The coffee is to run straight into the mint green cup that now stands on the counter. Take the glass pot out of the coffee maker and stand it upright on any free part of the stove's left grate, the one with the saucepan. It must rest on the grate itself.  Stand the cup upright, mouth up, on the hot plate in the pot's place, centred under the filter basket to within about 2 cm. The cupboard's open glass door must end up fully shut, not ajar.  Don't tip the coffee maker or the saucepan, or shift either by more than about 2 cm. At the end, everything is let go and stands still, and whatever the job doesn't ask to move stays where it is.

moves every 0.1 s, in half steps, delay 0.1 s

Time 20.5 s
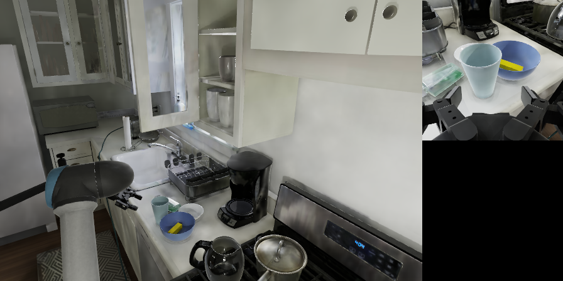C521 R409692531588548501502499400085

R479520507
R492506502
R496502500
R497502499
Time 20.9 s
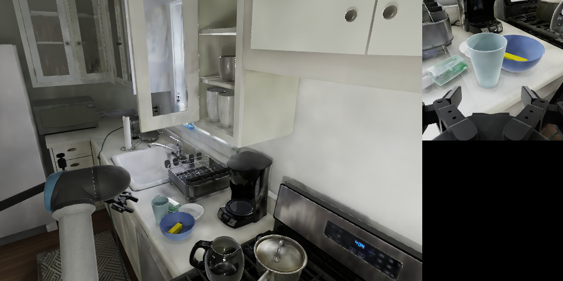C521 R407694532588547503503500400085

R497504499
hold
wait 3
R514508504
R546526513
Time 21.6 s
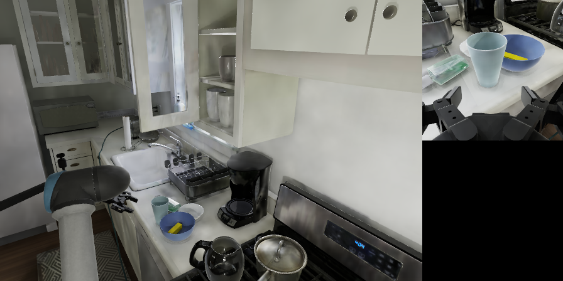C521 R407695532588547503503500400085

R592546522
R625556522
R639554515
R624542504
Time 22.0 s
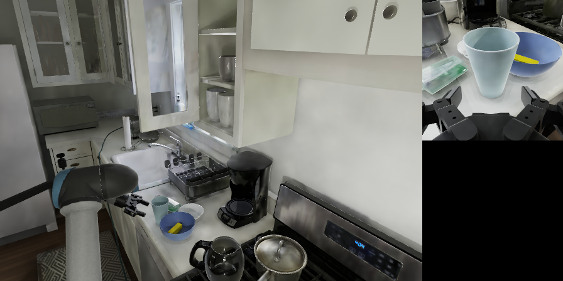C521 R426705536588547503504500400085

R587524500
R541506500
R514496501
R504492500
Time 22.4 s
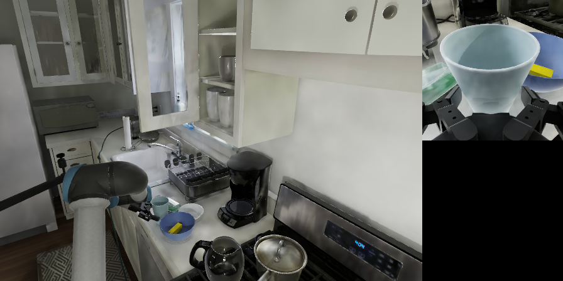C521 R436709536588547503504500400085

R504492500
R504492500
R504492500
R503494501
hold
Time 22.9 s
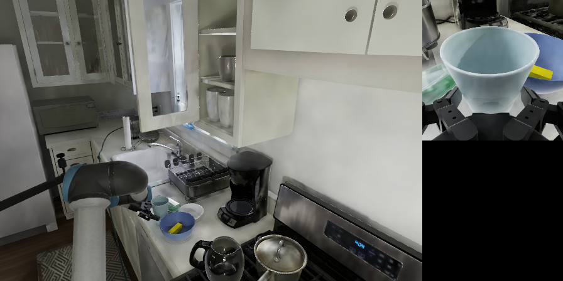C521 R437708536588547503503500400085

hold
hold
R500500500500500500460
R500500500500500500460
R500500500500500500460
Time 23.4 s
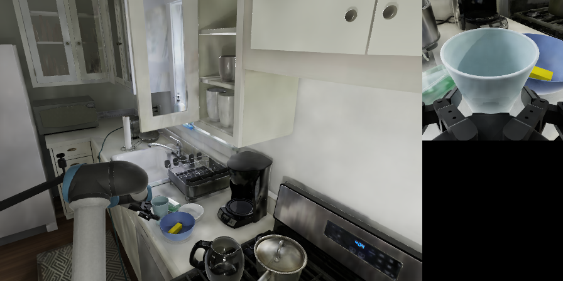C521 R437708536588547503503500400071

R500500500500500500460
R500500500500500500460
R500500500500500500460
hold
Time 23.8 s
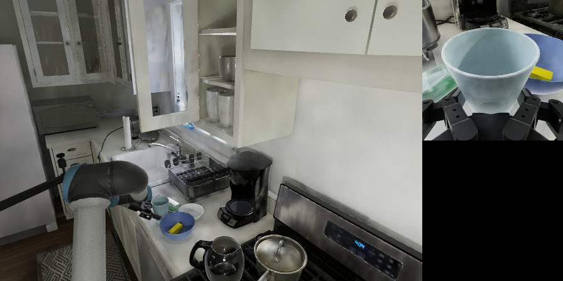C521 R437708536588547503503500400071

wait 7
R500476500
R500452500
R500418500
R501402502
R514392504
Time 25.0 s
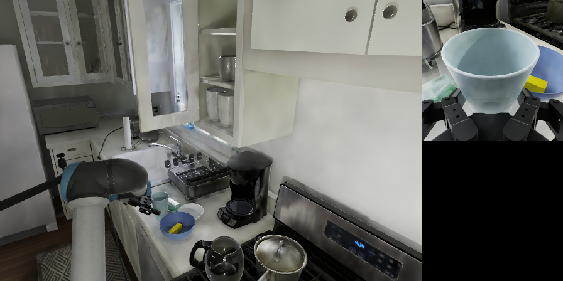C521 R437696536588547503503500400071

R524392507
R543408508
R551424510
R538460506
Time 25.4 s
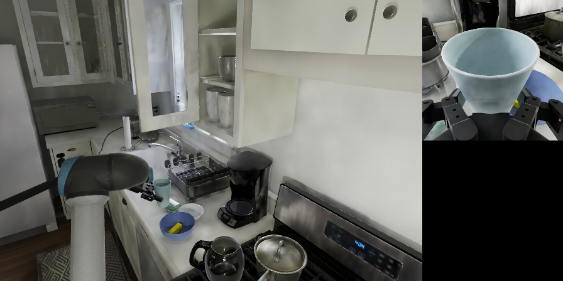C521 R443679537588547503503500400071

R515482503
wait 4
R502502503
R511508508498500501490
R523516512499500503490
